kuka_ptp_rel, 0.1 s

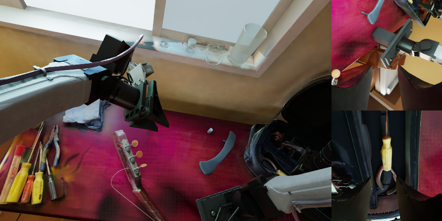R joints -78 93 43 -33 19 71, 28 -534 121, -30 -18 -94, -49 87 -1, 36. L joints -39 115 83 -29 49 -34, 242 -99 244, -23 -78 -58, -18 -55 81, 39. Camera 57 5 686, 43 -26 -87, -28 -95 15

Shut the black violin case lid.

R: PTP_REL {A1 -1.32, A2 -1.66, A3 3.72, A4 -3.02, A5 -1.44, A6 -0.64}
R: GRIP(35.7)
L: GRIP(39.8)
